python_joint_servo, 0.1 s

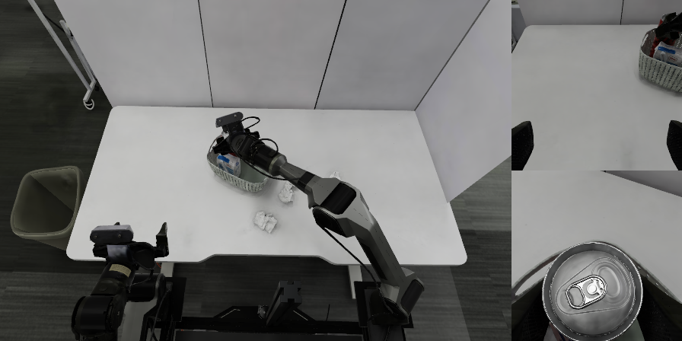R joints 50 139 -121 -30 38 40, 458 133 127, 64 32 -70, 44 -90 -1, 57. L joints 3 1 -29 -1 62 1, 113 308 248, 85 2 -53, 3 -100 0, 100. Camera -119 46 931, 50 0 -87, 3 -100 1
right.servo_j([0.869, 2.432, -2.110, -0.524, 0.663, 0.701])
right.gripper.move(0.057)
left.servo_j([0.044, 0.011, -0.498, -0.013, 1.081, 0.015])
left.gripper.move(0.100)

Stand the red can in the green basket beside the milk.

right.servo_j([0.862, 2.439, -2.109, -0.519, 0.671, 0.699])
right.gripper.move(0.015)
